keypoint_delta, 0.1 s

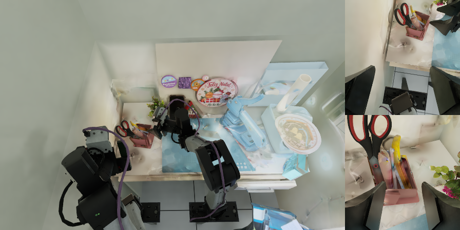R -122 848 450, -93 18 32, 32 -5 95, 57. L -220 633 224, -13 56 82, 99 0 16, 87. Camera 985, -2 86 51, 100 2 0

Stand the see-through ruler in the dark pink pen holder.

R541488479495509465505509518 L500500500505500501496501500
